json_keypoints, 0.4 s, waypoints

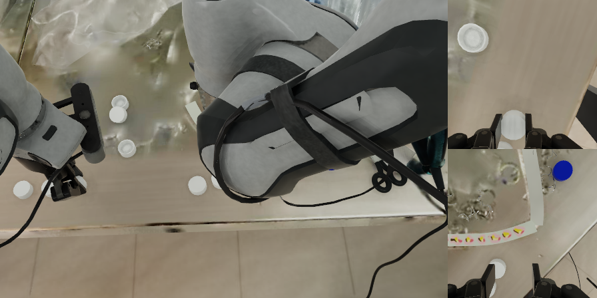R 290 26 87, 0 0 -100, -78 -63 0, 45. L 302 317 26, -1 0 -100, -96 -28 1, 29. Camera -17 8 700, 47 7 -88, -3 -99 -10
{"right": {"points": [290.3, 25.4, 206.6, 315.4, 46.1, 86.6, 264.7, 5.1, 86.7]}, "left": {"points": [302.8, 316.8, 146.4, 278.3, 310.1, 26.6, 325.3, 323.7, 26.3]}}

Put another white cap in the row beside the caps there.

{"right": {"points": [290.9, 25.6, 206.5, 315.5, 46.2, 86.3, 264.4, 5.0, 86.7]}, "left": {"points": [301.0, 316.0, 140.9, 291.6, 313.6, 20.9, 311.2, 319.9, 21.0]}}
